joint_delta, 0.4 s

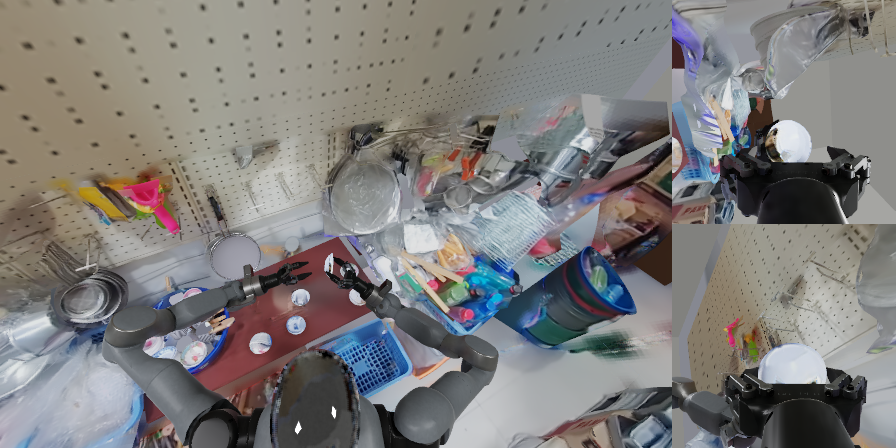R joints -15 42 -51 88 102 30 -48, 532 -26 319, 35 79 50, 92 -20 -34, 94. L joints 146 34 -74 -94 -155 22 54, 522 43 310, 29 -95 14, -18 8 98, 101. Camera -86 -19 1245, 66 -3 -75, -3 -100 2

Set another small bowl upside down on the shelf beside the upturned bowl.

R486524535498484489518482 L529511455493484495478501
